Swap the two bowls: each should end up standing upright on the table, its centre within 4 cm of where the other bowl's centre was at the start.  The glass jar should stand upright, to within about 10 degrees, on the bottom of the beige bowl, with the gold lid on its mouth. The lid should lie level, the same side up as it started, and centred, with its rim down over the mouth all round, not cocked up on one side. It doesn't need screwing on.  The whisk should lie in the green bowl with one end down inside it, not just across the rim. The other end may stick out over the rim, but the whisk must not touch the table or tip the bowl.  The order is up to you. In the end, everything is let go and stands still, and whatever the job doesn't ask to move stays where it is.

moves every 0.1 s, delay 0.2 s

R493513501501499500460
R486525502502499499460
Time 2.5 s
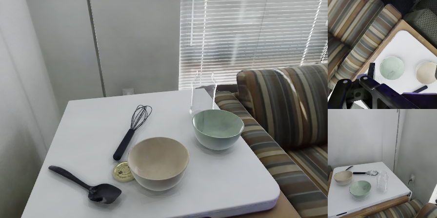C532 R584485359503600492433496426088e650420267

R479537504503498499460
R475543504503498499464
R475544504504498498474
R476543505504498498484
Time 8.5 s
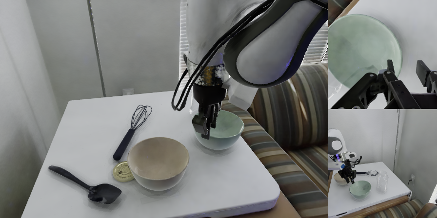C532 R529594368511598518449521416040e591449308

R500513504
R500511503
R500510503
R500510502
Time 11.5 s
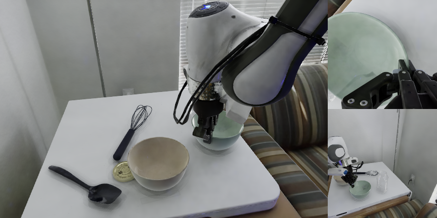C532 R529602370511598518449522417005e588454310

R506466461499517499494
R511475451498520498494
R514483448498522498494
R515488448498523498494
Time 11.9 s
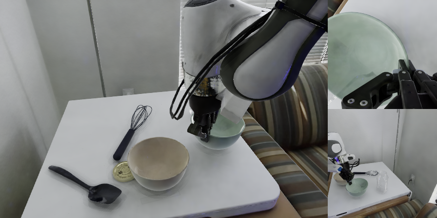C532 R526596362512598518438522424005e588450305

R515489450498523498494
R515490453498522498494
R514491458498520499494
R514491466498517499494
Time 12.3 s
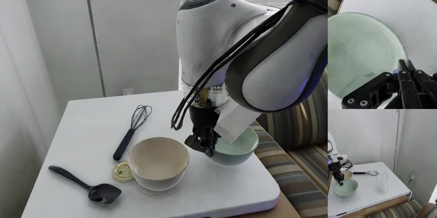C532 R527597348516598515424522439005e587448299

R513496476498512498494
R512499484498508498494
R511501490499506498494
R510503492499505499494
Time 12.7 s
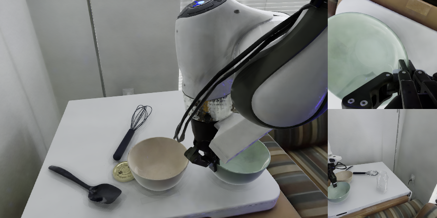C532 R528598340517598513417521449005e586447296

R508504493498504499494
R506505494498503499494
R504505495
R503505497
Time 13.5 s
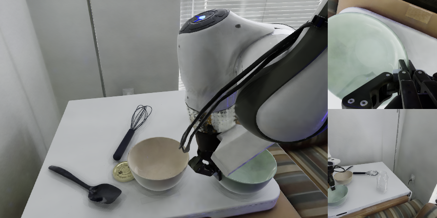C532 R531602338520597512415523452005e585448296

R501501498
R501501498499502501528
R501501498499501501528
R501501498499500500527
R501499499499500500518
R501497500500499500509
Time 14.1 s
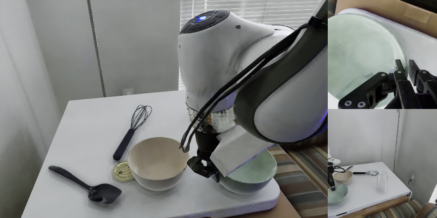C532 R531603338519598511414522454025e584449296

R500496501
R500496501
R500496500
R500496500
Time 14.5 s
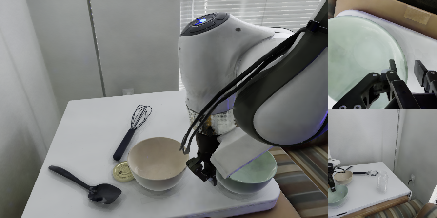C532 R531603338519598511414522454034e584449296

R500496500
R501496500
R502497500
R502499499
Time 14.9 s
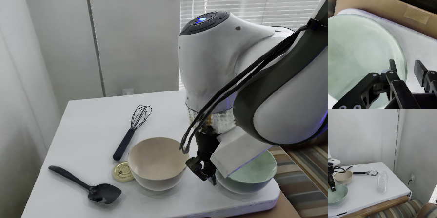C532 R530602338519598511414522453034e584449296

R503500499
R503500499
R502500499
hold
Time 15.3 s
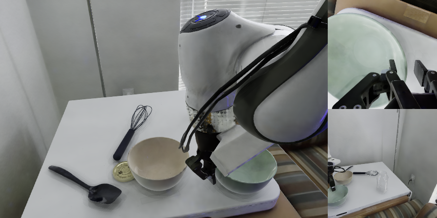C532 R531602338519598511414522453034e584448295

hold
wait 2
R497478499
R493456498499500500500
R486447507497500505500
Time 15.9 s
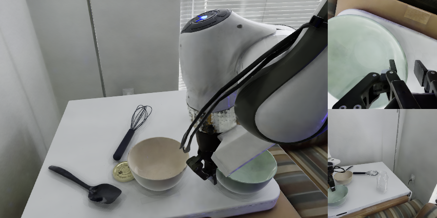C532 R531602338519598511414522453034e586447295

R480446515494500510500
R479463524491501515500
R481481531489501517500
R481496534489501517506
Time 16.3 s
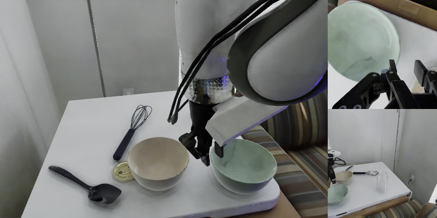C532 R524586341511599508413514452034e592442296

R479504532490500516506
R477507527492500514505
R477508518494500510500
R477509516495500509500
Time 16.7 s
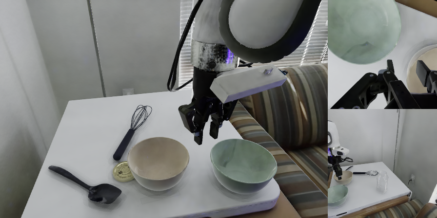C532 R522583350497600498413496452040e597440302

R477509514496501509500
R478508515496501509500
R480508516496501508500
R481508516496501507500
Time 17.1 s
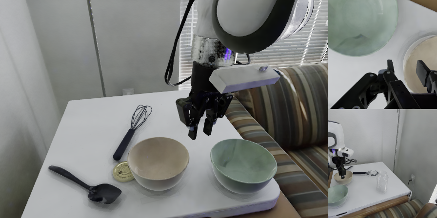C532 R519584353490599494413489451040e598442307

R482507516497501507500
R482507515497501507500
R482507514497502507500
R484507511497502506500
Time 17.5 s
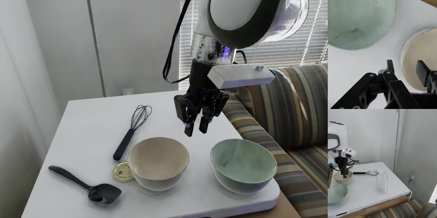C532 R518584356486599492414484451040e599443310

R486507509498502505500
R487506508499501504500
R488506507499501503500
R488505507499502503500
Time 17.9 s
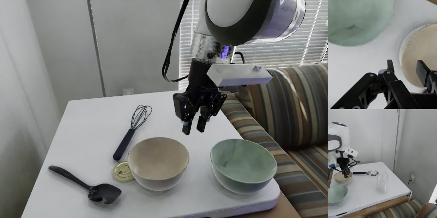C532 R517584357484598490414481452040e599444312

R488506507499502503500
R490506506499502503500
R493505505
R496503503
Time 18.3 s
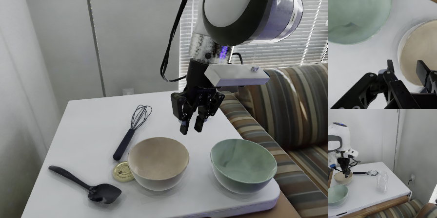C532 R514585358482598490414479453040e599445313

hold
hold
R501498498
R502498498
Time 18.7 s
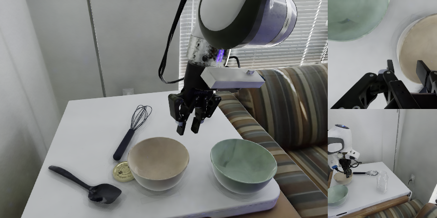C532 R513586359481598490414478454040e598447314

R502498499
R502498499
R502498499
R502498499
R502498499
R502498499
R502498499
R503499499
R503499498
R503500498
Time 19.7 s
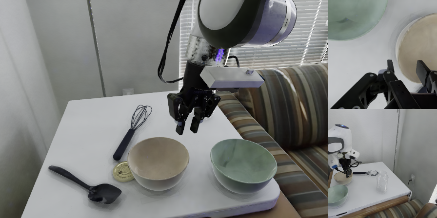C532 R513586359481598490414478454040e598447314

R503500498
R502500499
hold
hold
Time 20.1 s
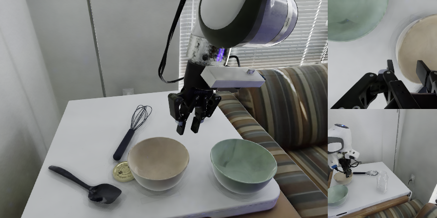C532 R513586358481598490414478453040e598447314

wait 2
R498511500
R496521499
R494529498
R492534499
R491533500
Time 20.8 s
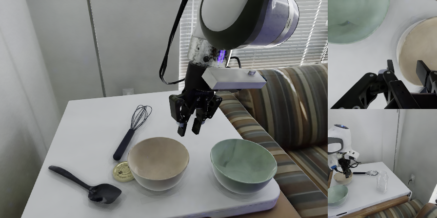C532 R514588357481598489414478453040e598448314

R490529502
R488524504
R487520506
R487518506
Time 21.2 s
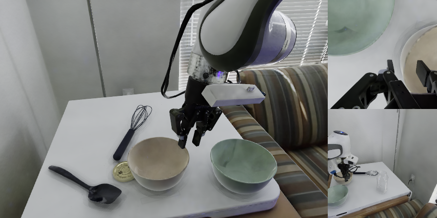C532 R514595356482598489414479454040e595451316

R488516506
R488517506
R488517505
R489516505
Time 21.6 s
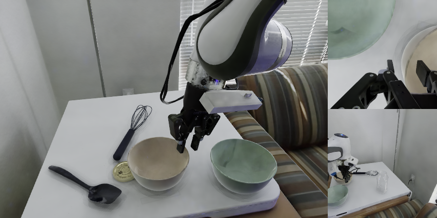C532 R513598356482598489414479454040e594453317

R490513505
R490511506
R490509506
R491508506
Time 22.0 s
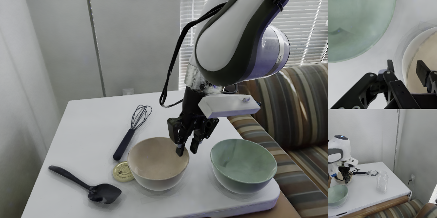C532 R513600355482598489414479454040e593455317

R491508506500499500460
R492507505500499500460
R494506503500500500462
R497504501500500500472
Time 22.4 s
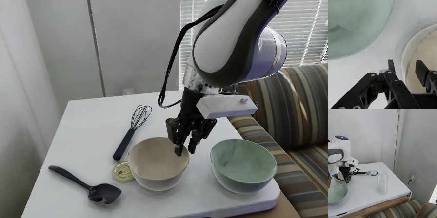C532 R511601357481598490414478453028e592456318

R500501500500500500482
R501499500500500500492
R502498500500500500494
R502498500500500500494
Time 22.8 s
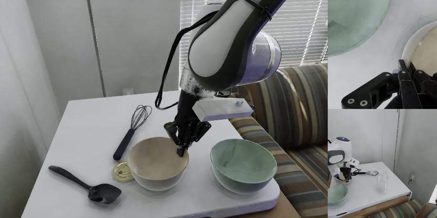C532 R510602357481598490414478453006e591458318

R502498499500500500494
R502498499
R502498499
R502498499
R502498499
R502498499
R502498499
R502498499
R502498499
R502498499
R502498499
R502499499
R501499499
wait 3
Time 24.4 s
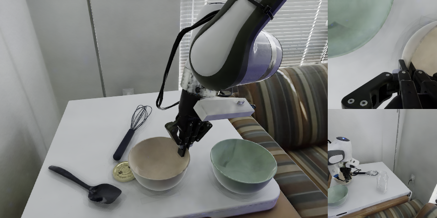C532 R511602357481598490414478453006e592457318

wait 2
R502478503
R505456506
R518441515
R530435521
R541438526
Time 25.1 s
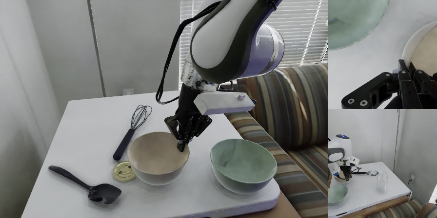C532 R511594359480597491414478453006e595453317

R547444528
R544457525
R538467521
R534480518497499499494
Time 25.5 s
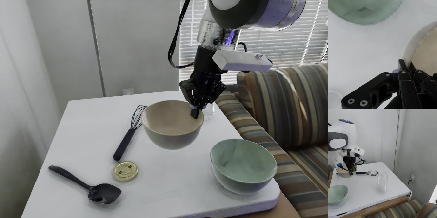C532 R523577371480598492414479453006e604443314

R531489518497499500494
R530500520
R530507522
R529515522
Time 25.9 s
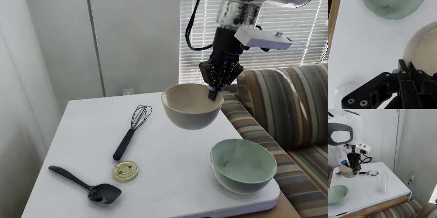C532 R533572378481598492414480452006e611439314

R526522522
R523528522497500501494
R520532523
R517535525
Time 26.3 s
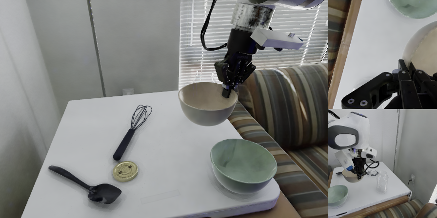C532 R544576384482598491414480452006e614440318

R513537527
R508540526
R503540523
R498535519
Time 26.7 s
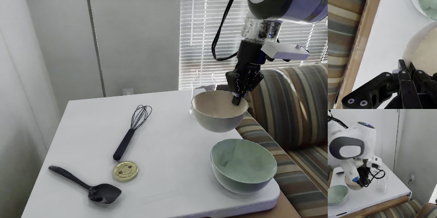C532 R552585389483598490414480452006e614444323

R494531516
R492526513
R491523512
R492520512
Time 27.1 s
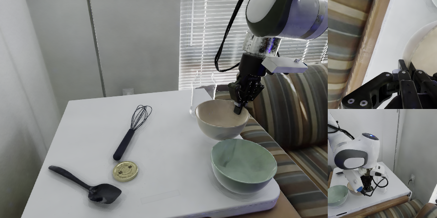C532 R554594391483598489415480452006e614449328

R492518511
R492517511
R493514511
R493514510
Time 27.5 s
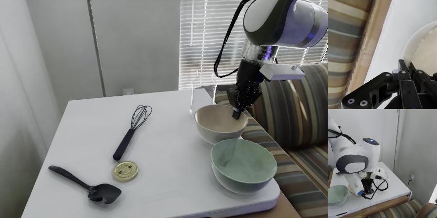C532 R554598391482598489415479452006e613452330

R493515510
R493514510
R493512510
R493510510
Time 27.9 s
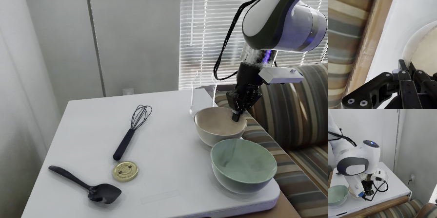C532 R554600392482598489415479452006e612453331

R493508510
R493507509
R494507508500501501528
R496506505500501500528
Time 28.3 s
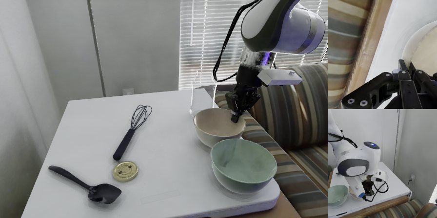C532 R553601393481598489415478453006e612455332

R498504502500500499527
R499502500500500499518
R499500498500500499508
R500499498
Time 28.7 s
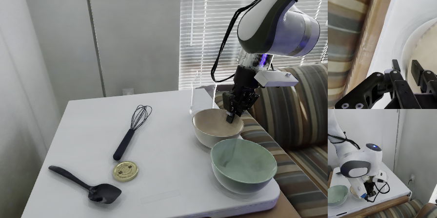C532 R552603395481598490414478453034e611457333

R502498498
R502498499
R502498499
R502498498
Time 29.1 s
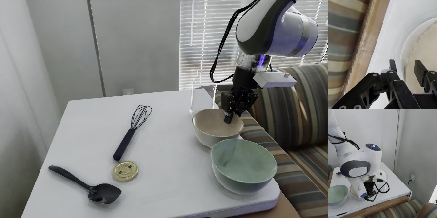C532 R552603394481598490415479453034e610457332

R501498498
R501498498
R501498498
R501498498
R501498498
R501498498
R501498498
R501498498
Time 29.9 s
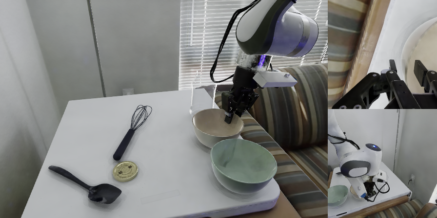C532 R552603395481598490414479453034e610457332

R501499498
R501500498
R501500498
R501500498
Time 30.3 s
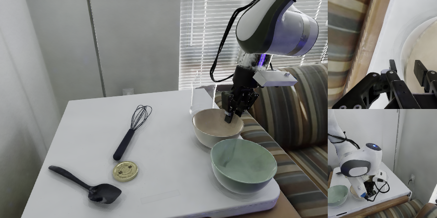C532 R552602394481598490414479453034e610457332

hold
hold
hold
hold
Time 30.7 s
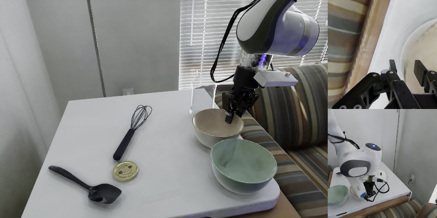C532 R552602394481598489414479453034e610456332

hold
R502478502
R505455503
R505435506500501500500
R506423508500503499500
R500423515500507496500
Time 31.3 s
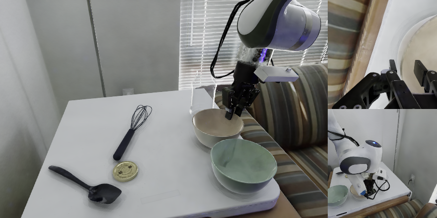C532 R552594395481598490414478453034e612452329

R494428520501511494500
R485440527502515492540
R476450533502517491540
R471467537502518491540
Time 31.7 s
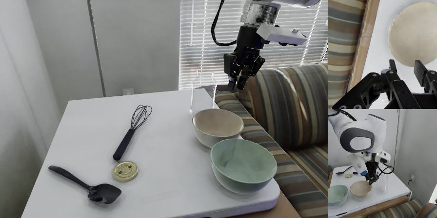C532 R551570400483598492409482462035e614443321

R470480541502519491540
R472495542502518491533
R474507541501516492524
R476514539501513492515
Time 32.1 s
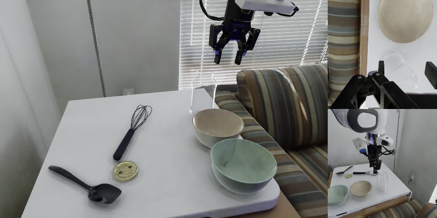C532 R543558407490599497402489481073e610443319

R482515531501508494505
R484515528501507495500
R486513525502506495500
R488512523502505495500
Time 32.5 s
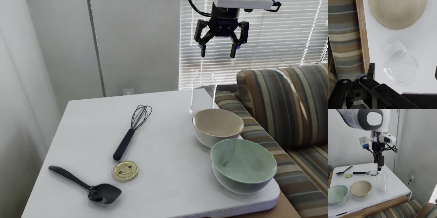C532 R538560414494600498400494493088e605449322

R488511521502504496500
R488511519501504496500
R489511518501504496500
R490511518501503496500
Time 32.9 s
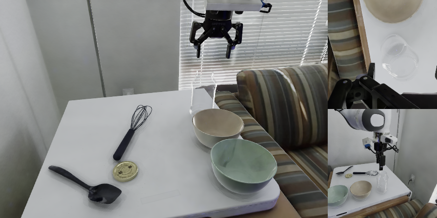C532 R536561417497600499400496499088e602453324

R490512517501503496500
R492511515501502497500
R494510513501500497500
R495509511
